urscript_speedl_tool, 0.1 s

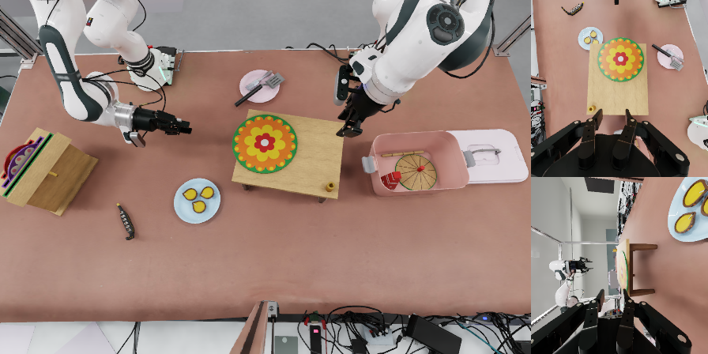R -293 810 480, 98 12 -16, -12 99 5, 40. L 200 664 395, -24 97 5, 18 0 98, 50. Camera 1046, -2 94 34, 100 2 0

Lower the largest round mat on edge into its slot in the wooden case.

speedl(in_tool([-0.039, 0.040, 0.119, 0.28, 0.01, -0.06]), a=5) # right
rq_move(141) # right
speedl(in_tool([0.000, 0.000, 0.000, 0.00, 0.00, 0.00]), a=5) # left
rq_move(112) # left
